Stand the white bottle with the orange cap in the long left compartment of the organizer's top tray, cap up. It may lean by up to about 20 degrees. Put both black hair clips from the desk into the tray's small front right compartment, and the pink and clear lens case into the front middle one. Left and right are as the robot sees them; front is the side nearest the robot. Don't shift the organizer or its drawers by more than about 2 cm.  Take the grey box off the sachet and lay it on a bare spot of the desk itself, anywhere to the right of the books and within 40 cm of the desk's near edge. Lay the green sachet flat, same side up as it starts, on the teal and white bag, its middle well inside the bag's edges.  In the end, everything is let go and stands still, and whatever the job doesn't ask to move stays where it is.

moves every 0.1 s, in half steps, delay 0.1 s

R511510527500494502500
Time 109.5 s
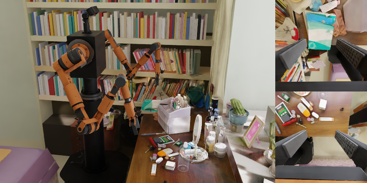C521 R503694589526596496489499401072e441677576 L542690787502600499490499401073e491664797

R522522558500490502500
R533534591500484504500
R537544613503480506500
R538548621502478504500
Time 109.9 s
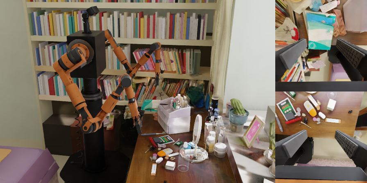C521 R508700602524597498499499400072e444678582 L542690787502600499490499401073e491664797

R538550623500478504500
R538548623501478506500
R540546623501476506500
R540546623501476506500
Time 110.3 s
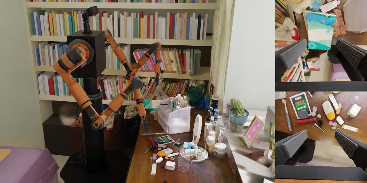C521 R516710627521598502516498401072e449679596 L542690787502600499490499401073e491664797

R538548625503478506500
R544554600502482504500
R549562576500486502500
R542552540
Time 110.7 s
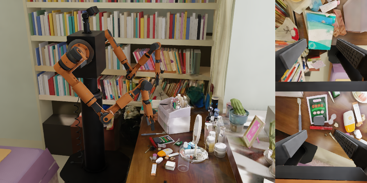C521 R526721648517598505531499405072e455677608 L542690787502600499490499401073e491664797

R532540517
R518526504
R511516505
R504508504
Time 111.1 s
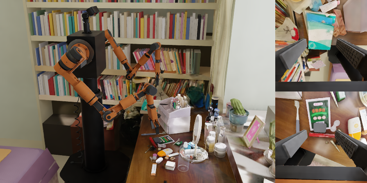C521 R532729651517598505532499405072e457676610 L542690787502600499490499401073e491664797

R498504504
R497502506
R497502506
R499500506
R498500504
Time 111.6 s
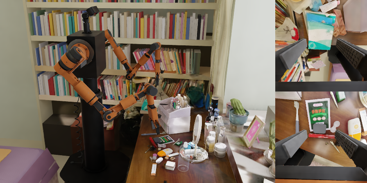C521 R533729651517598505532499405072e457676610 L542690787502600499490499401073e491664797

R498502502
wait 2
R497526506502506500500
R493552513502512502500
R495562511500510502500
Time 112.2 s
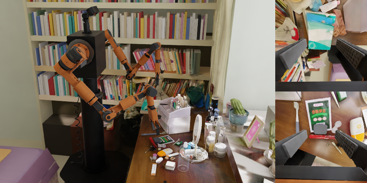C521 R533732652517598505529500404072e456677611 L542690787502600499490499401073e491664797

R505560510500506500500
R505548506
R504534502
R504522502
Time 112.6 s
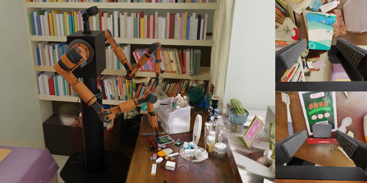C521 R533743654517598505525500403072e453678613 L542690787502600499490499401073e491664797

R502514502
R500506500
hold
hold
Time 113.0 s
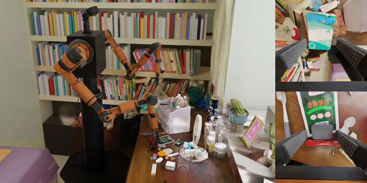C521 R534746654517598505525500403072e453678613 L542690787502600499490499401073e491664797

hold
R500502500500500500460
R500500500500500500460
R500500500500500500460
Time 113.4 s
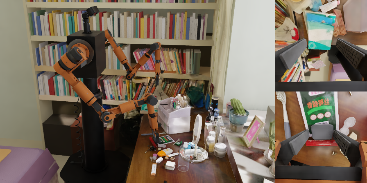C521 R534746654517598505525500403058e453678613 L542690787502600499490499401073e491664797

R500500500500500500460
R500500500500500500460
R500500500500500500460
hold
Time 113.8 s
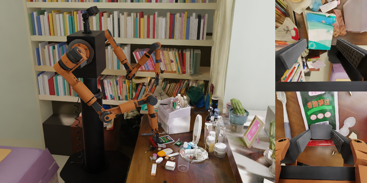C521 R534746654517598505525500403052e453678613 L542690787502600499490499401073e491664797

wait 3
R506468501
R510434501
R495420470500504502490
R476422438498508504490
R457462406499512506490
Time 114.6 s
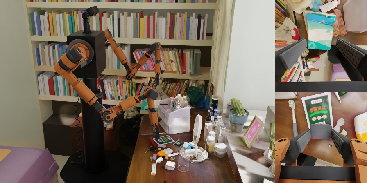C521 R532734650516599504524500403052e455677611 L542690787502600499490499401073e491664797

R444494393499514508490
R441506385497514510490
R447502387499514508490
R447500385499516508490
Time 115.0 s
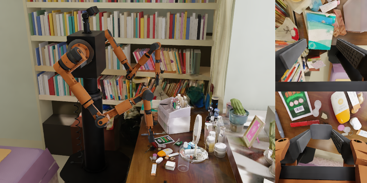C521 R522731628511599501514500401052e449680598 L542690787502600499490499401073e491664797

R445500387499516510490
R447508391499516510490
R449516390497516510490
R465548429499510506490
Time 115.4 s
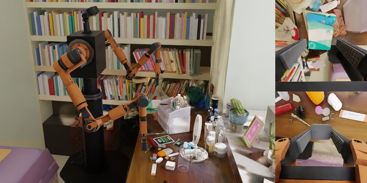C521 R511732604504600500502500400052e441681586 L542690787502600499490499401073e491664797

R483578466
R491568493
R496546502
R500526504
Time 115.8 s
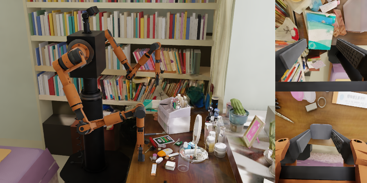C521 R507744598502600500499500400052e433682582 L542690787502600499490499401073e491664797

R498516502
R500508500
hold
hold
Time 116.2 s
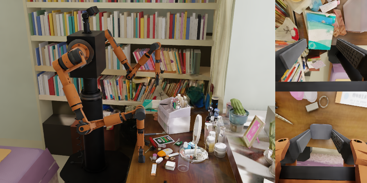C521 R507746598502600500499500400052e433682583 L542690787502600499490499401073e491664797

hold
R500500500500500500514
R500500500500500500513
R500500500500500500512
R500500500500500500506
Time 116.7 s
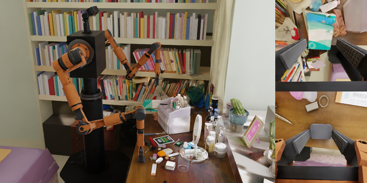C521 R507746598502600500499500400060e433682583 L542690787502600499490499401073e491664797

hold
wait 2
R506464497
R512430495
R518410480500492498500
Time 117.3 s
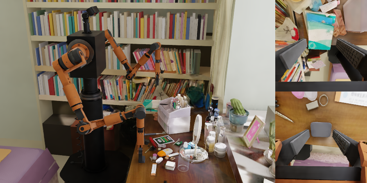C521 R507742598501600500499500400062e434681582 L542690787502600499490499401073e491664797

R517404468502482496500
R525438441505460493500
R531474421507440491500
R535490404507438491500
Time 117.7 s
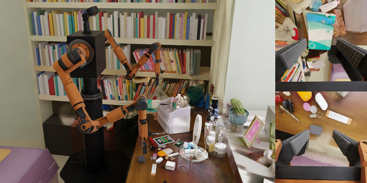C521 R512727589505600503524502403062e440676573 L542690787502600499490499401073e491664797

R539492402507438491500
R539492400507438491500
R539492402507438491500
R539490402507438491500
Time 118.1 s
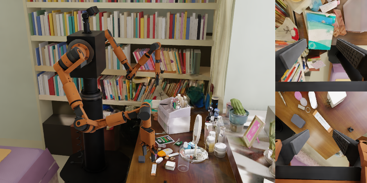C521 R519726569507599512568504427062e441667557 L542690787502600499490499401073e491664797

R539490402509438493500
R539490402509438493500
R541488402507438491500
R540494418507442491500
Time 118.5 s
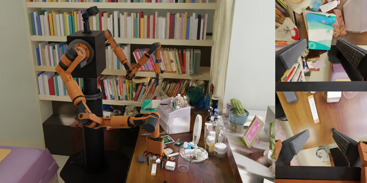C521 R527725548504598521595503469062e450655548 L542690787502600499490499401073e491664797

R538500434507448493500
R539514468504472496500
R542526496502494498500
R531528509
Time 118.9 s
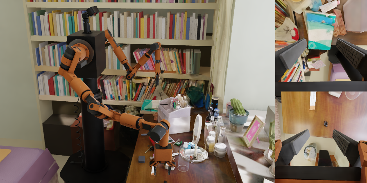C521 R535727537501597525600499498062e463644548 L542690787502600499490499401073e491664797

R523520512
R513514509
R509508507
R504504504
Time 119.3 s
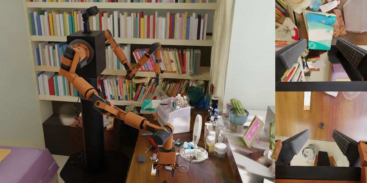C521 R539731539501597526600499498062e469642552 L542690787502600499490499401073e491664797

hold
hold
hold
R497524506500500500474
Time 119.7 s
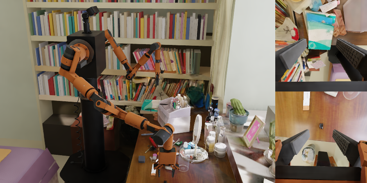C521 R539731539501596526600499498062e470642552 L542690787502600499490499401073e491664797

R493548515500500500474
R494552523500500502480
R496550524
R500538522
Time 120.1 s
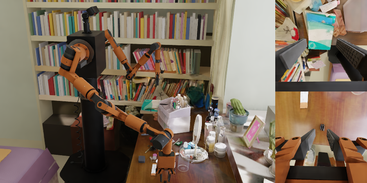C521 R538740542501597526600500498033e470645555 L542690787502600499490499401073e491664797

R500528518
R499518510
R499510508
R500504504
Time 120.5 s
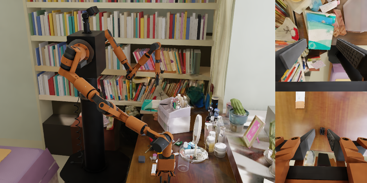C521 R538745545500597526600500498034e471646557 L542690787502600499490499401073e491664797

hold
hold
hold
R500500500500500500466
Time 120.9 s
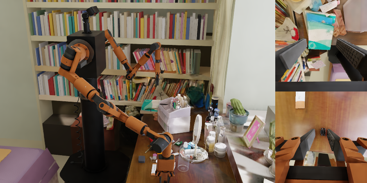C521 R538746545500597526600500498034e471647557 L542690787502600499490499401073e491664797

R500500500500500500466
R500500500500500498477
R498500500500500500486
R498502500500500500486
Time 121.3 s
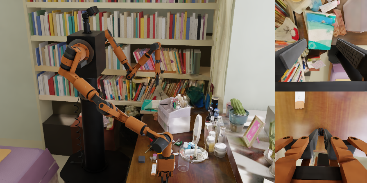C521 R538746546501597526600500499015e470647557 L542690787502600499490499401073e491664797

R502500500500500500486
hold
hold
hold
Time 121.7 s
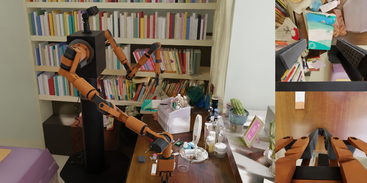C521 R538746546501597526600500498015e470647557 L542690787502600499490499401073e491664797

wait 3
R486472501
R472446503
R456422518500502500490
R451404537500504500490
